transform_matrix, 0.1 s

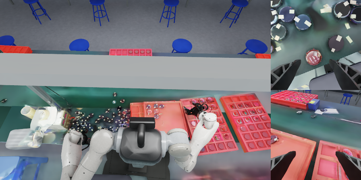R 354 -406 173, 75 29 -60, 38 -93 2, 82. L 80 430 56, 16 -7 -98, -35 -94 0, 61. Camera -160 24 1283, 51 2 -86, 3 -100 0
right matrix: 0.551 0.375 0.745 0.354 0.239 -0.927 0.289 -0.406 0.799 0.019 -0.601 0.173; gripper: 0.082
left matrix: 0.923 -0.348 0.164 0.080 -0.342 -0.937 -0.066 0.430 0.177 0.005 -0.984 0.056; gripper: 0.061

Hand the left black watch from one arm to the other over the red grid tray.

left matrix: 0.923 -0.347 0.165 0.081 -0.341 -0.938 -0.066 0.434 0.178 0.005 -0.984 0.033; gripper: 0.062
